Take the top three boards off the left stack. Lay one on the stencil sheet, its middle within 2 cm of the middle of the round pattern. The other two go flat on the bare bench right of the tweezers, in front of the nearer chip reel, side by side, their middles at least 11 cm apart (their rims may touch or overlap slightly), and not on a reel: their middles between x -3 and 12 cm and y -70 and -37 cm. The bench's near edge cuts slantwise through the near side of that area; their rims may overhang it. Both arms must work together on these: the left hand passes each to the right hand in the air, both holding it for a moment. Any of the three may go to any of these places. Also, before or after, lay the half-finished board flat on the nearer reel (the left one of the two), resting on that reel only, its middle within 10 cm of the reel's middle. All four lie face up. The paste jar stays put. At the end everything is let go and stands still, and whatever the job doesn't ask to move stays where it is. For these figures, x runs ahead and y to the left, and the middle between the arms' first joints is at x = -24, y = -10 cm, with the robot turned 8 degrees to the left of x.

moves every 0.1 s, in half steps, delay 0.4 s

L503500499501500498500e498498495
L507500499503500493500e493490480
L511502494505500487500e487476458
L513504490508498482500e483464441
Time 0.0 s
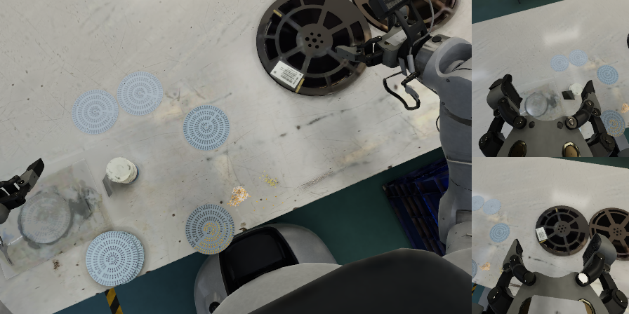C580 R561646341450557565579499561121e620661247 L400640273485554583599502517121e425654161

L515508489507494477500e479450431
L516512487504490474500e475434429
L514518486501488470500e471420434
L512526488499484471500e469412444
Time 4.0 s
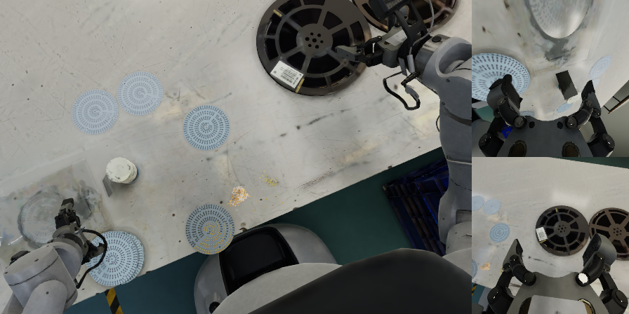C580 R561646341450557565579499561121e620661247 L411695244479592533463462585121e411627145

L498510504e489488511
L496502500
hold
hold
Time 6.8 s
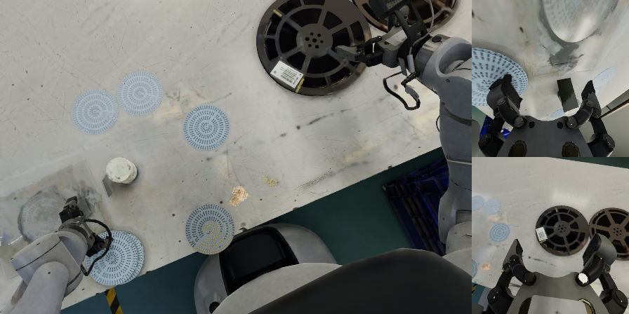C580 R561646341450557565579499561121e620661247 L411703246483594528450467580121e410629151

L490498513
L494498510
L495500511
L494502510
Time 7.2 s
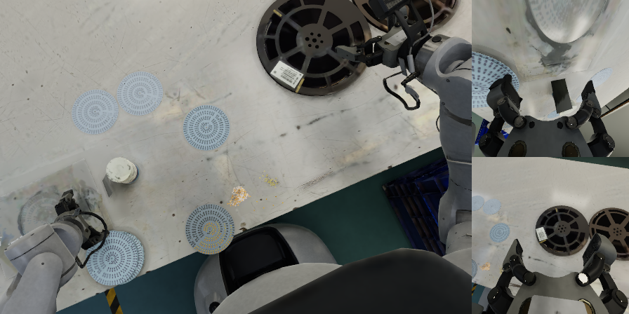C580 R561646341450557565579499561121e620661247 L408703250483594528450467580121e409631154

L494502508e492488508
L496500505e491484505
hold
hold
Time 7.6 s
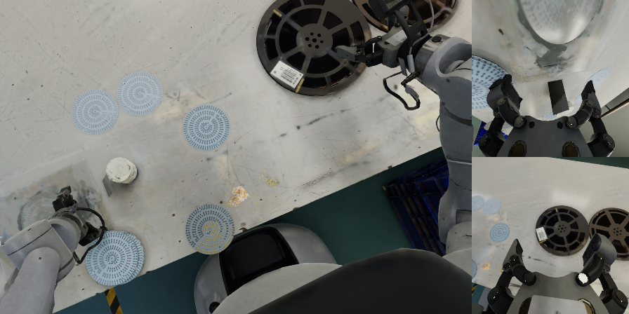C580 R561646341450557565579499561121e620661247 L407703252482594528450467580121e409631155

hold
L501506498
L502514496
L505512487
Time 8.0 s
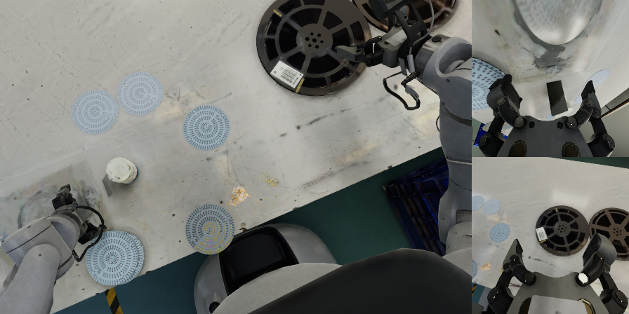C580 R561646341450557565579499561121e620661247 L407703253482594528450467580121e408630156

L513506479
L516500476
L516500476
L516500476
L516500476
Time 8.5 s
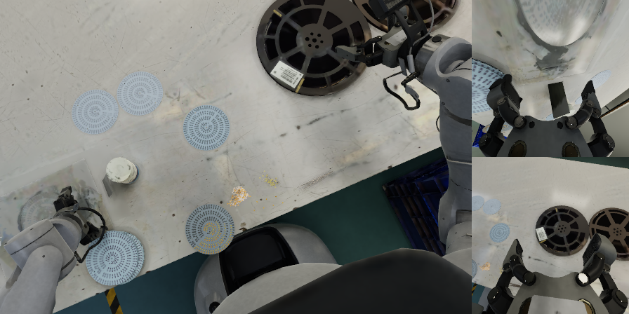C580 R561646341450557565579499561121e620661247 L407705251482594528450467580121e408629156

L516500476
L516500476
L514500478
L513500479
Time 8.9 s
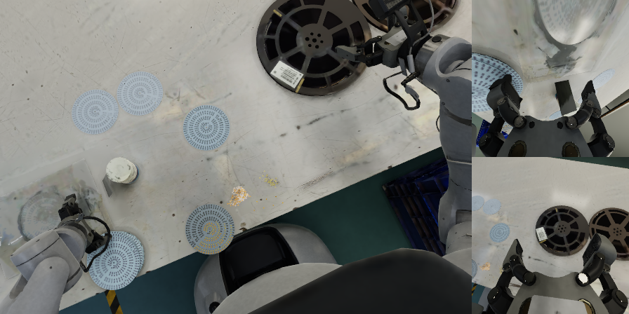C580 R561646341450557565579499561121e620661247 L410705247482594528450466580121e407625153

L511500483
L509488489
L507478494
L503482499
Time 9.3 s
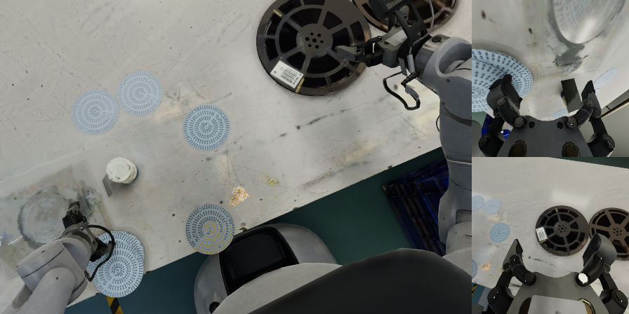C580 R561646341450557565579499561121e620661247 L412705242482594528450467580121e407621150

L500494500
hold
hold
hold
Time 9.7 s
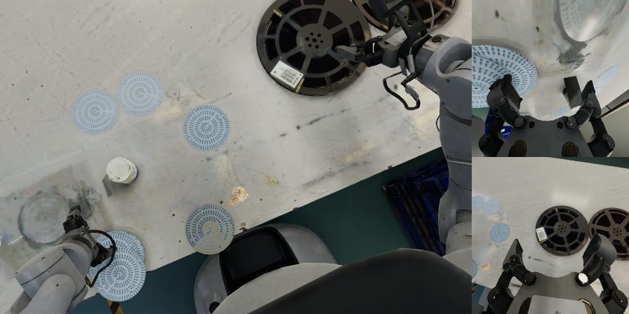C580 R561646341450557565579499561121e620661247 L414702240482594528450467580121e406617150

R495506496494500504494 L515492491508512506482
R488512493490500509494 L529486482518526510482
R482520486483500515489e522486494 L536486461525532513472
R477526477477500519492e531482489 L535488447531532515480
R480534470476500516489 L538498429529532514472
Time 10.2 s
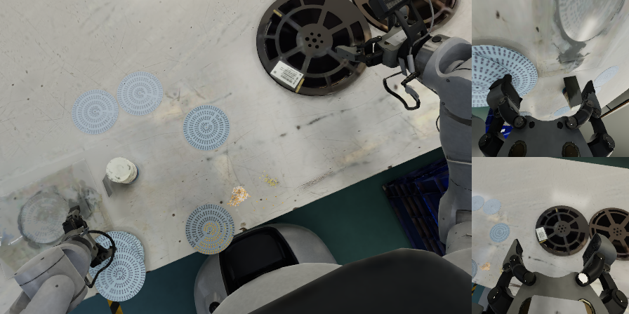C580 R561646341450557565579500561120e620661247 L414701240482594530451465580118e405613150

R476534464477500519493 L536504424530526510480
R473532461475500520489e516496476 L532510422533520509472
R473530461475500520493e527488477 L530514422534516507480
R479532461476500516489 L527520418534510506472
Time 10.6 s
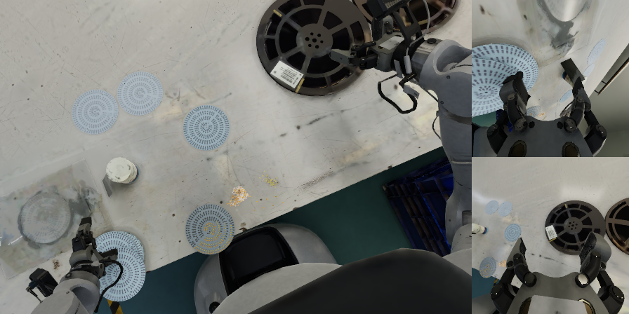C580 R557650337443559557578517560108e623660246 L420696236482580557473440576084e403589154

R476532458477500519493 L527524418534506506481
R473528456476500521489e506504470 L528520423534500506490
R473528456475500520493e514498471 L526514431534496506500
R476532458476500516489 L527512435526490506500
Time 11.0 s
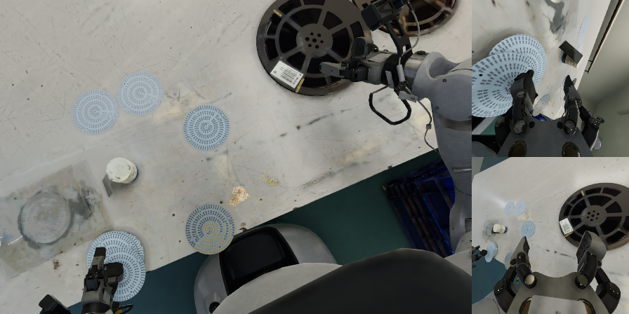C580 R552655331435559548574537556097e624660242 L426695226486561578488421560054e403588156

R474530459477500519493 L526512437517484505500
R470526457476500521489 L526510443508480501500
R469526459474500522493e498506469 L524512447501476498500
R469526459474500522489e501502470 L521510461499474497500
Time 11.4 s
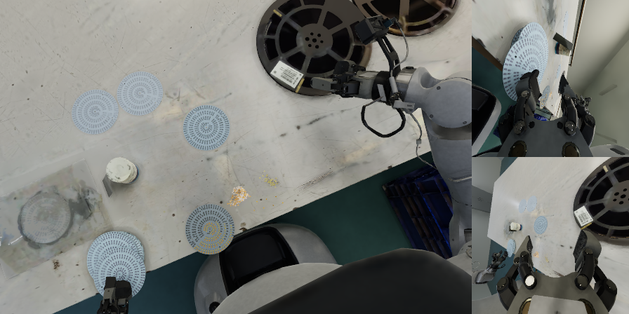C580 R546661321426556537567558547083e625662236 L432697210484534593494406533036e407606144

R474532459475500518493 L517508470499472497500e544526451
R471530460475500520489 L515520474506486502500e558532444
R469528461475502520493 L511534472514498508500
R468526463475502520489 L501542483508500506500
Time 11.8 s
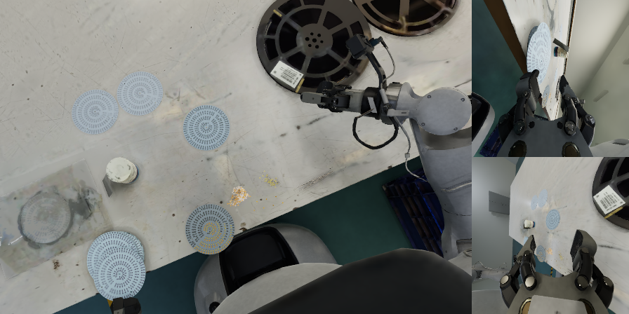C580 R540666313418550527556575535070e622664230 L436698200469527591491404526036e413616135

R467524460474500522493 L496538500
R465526464474500522489 L492522520e521514487
R463526465475500520493e480508470 L488512530e515508489
R460522466476502521491e478508474 L481504529
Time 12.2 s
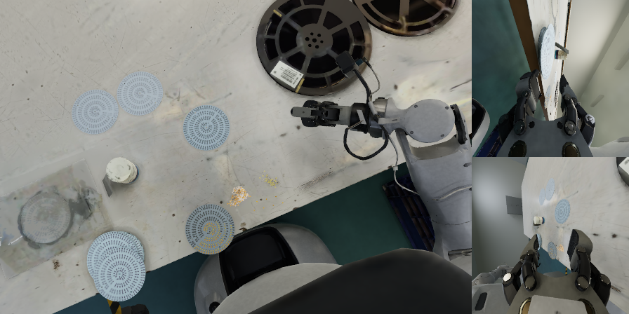C580 R534671305411542519545586521058e619667223 L439703195462522590491402520036e423623127

R460522466476500521494 L486500529
R457522469474500522500 L493496523502500501484
R454520475475500520500 L496498514502500501484
R455516483477500519500 L498496506500500500477
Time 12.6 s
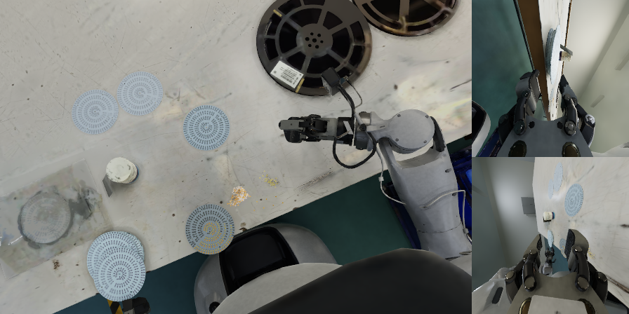C580 R526675298406531513532595505046e614669218 L437708198462522590491402520036e426626125

R456512491480500518500 L499494502499500502484
R465506496484502513500 L502486501500500500486e501488492
R472502499487502510500 L502478501500500500495
R485500500493500506500 L500464500
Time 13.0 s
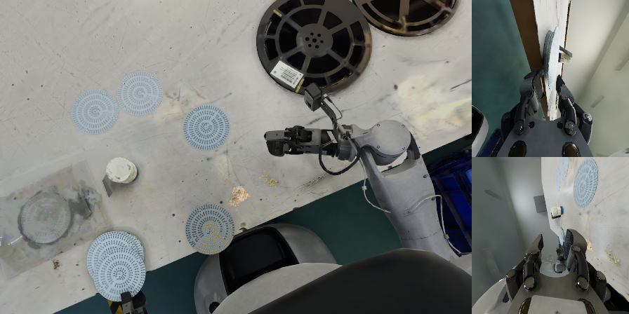C580 R518679292402519508518598489041e608671213 L436707202461521590491402519018e426627126

R496502500 L499454497
L501472498
L502490501e502490494
hold
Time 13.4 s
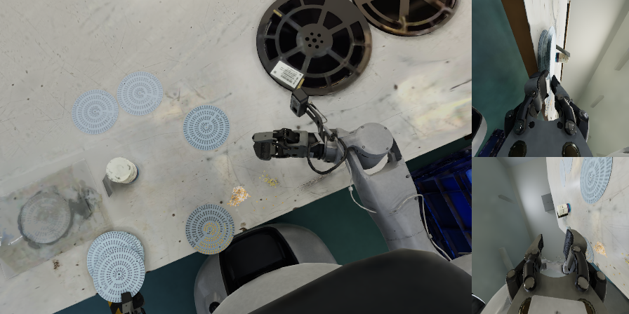C580 R511680291401511507510597478041e602673213 L436704202461521590492402519003e425624125

hold
hold
hold
L510484513501506498498
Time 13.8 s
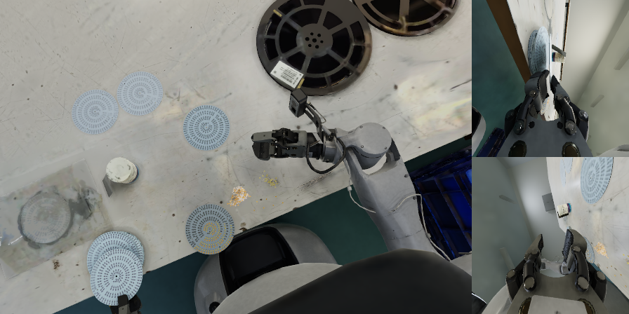C580 R511681291401511507509597478041e602673213 L436699202462521590492402520002e423620126

L517468527502512496498
L531456550500522494498
L544450570500530494498
L558450591503532493498
L566454603503532493498
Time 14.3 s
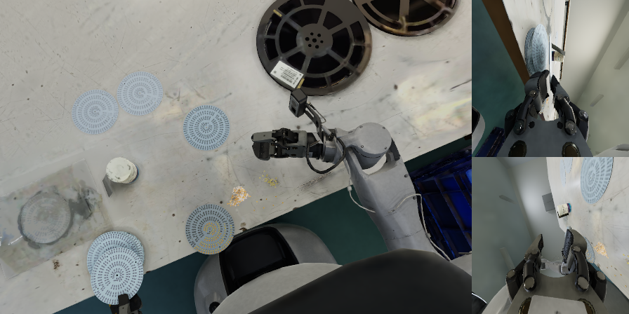C580 R511681291401511507509597478041e602673213 L437697204464521591491402520002e421618127

L570460609505530493498
L569464611505530493498e505526504
L565468614506530492498
L562468617508530492498
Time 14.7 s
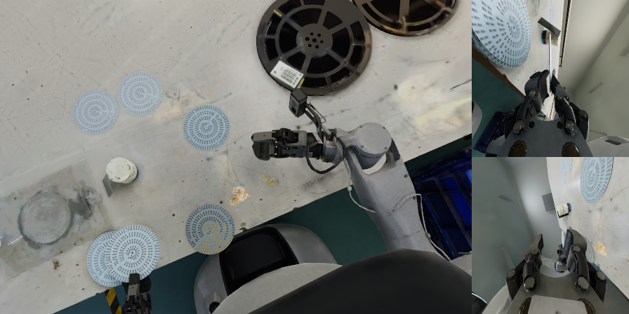C580 R511681291401511507509597478041e602673213 L447688219485523596491403522002e414614134

L564474617507528494498
L563476619508528492498
L561482618506526492498
L559488620507522494499
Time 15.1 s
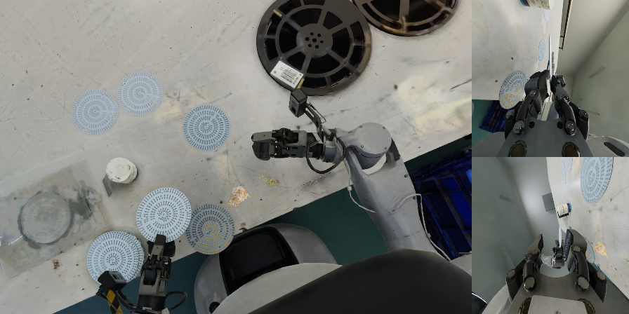C580 R511681291401511507509597478041e602673213 L462684241509523597491403524002e414620136

R491500501 L552490604506518496498e544596561
R484502502 L541496589503512497498
R471504503 L526498567503506497498
R462504504 L519500549
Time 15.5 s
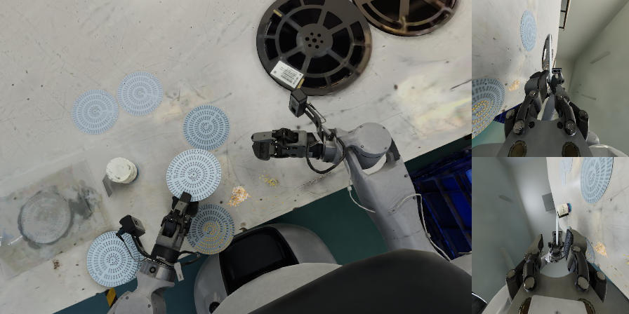C580 R511681291401511507509597478041e602673213 L475682261528521594491404525002e419637140

R462502502 L509504525
R466502503 L503502508
R477504503500500500481
R485502500500500500481
